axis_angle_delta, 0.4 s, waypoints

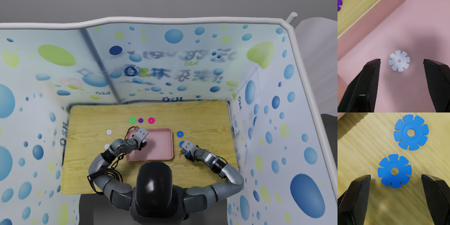R 232 -148 34, 25 33 -91, 79 -61 0, 50. L 280 112 67, 39 -29 -87, -61 -79 -1, 42. Camera 44 -23 1134, 36 0 -93, 4 -100 2

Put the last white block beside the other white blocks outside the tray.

right position: 0.0 0.0 0.0; rotation: 0.22 -0.05 -0.97 0.1
left position: -0.7 0.2 -5.9; rotation: -0.91 -0.01 0.42 0.2; gripper: 4.1
